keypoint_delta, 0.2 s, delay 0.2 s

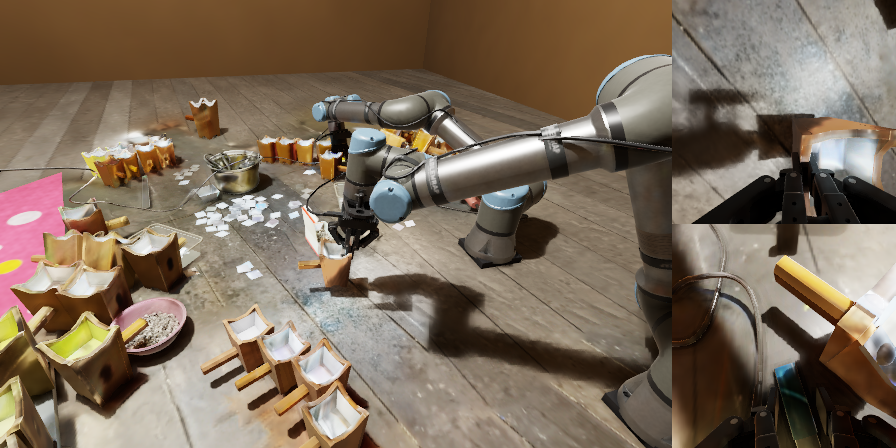R 33 662 1542, 15 91 -38, -96 5 -26, 41. L 35 554 744, -12 99 0, -99 -12 3, 9. Camera 681, 0 53 85, 100 0 0

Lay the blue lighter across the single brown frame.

R499499500464502490539499511 L583508544509501500491499501
